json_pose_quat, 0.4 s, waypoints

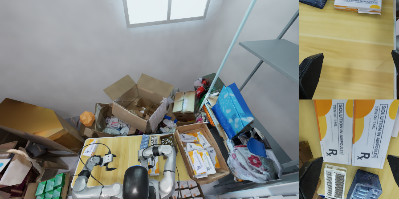R 210 -33 112, -2 -17 -99, -1 99 -17, 81. L 210 212 154, 7 -70 -71, -99 -10 1, 81. Camera -49 -63 1125, 67 -3 -74, -7 -100 -3
{"right": {"position": [0.210, -0.033, 0.112], "rotation": [0.009, 0.002, -0.997, 0.083], "gripper": 0.081}, "left": {"position": [0.210, 0.212, 0.154], "rotation": [0.259, 0.686, -0.619, 0.282], "gripper": 0.081}}

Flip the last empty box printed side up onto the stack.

{"right": {"position": [0.210, -0.032, 0.114], "rotation": [0.010, 0.004, -0.997, 0.081], "gripper": 0.082}, "left": {"rotation": [0.258, 0.686, -0.620, 0.281], "gripper": 0.082}}
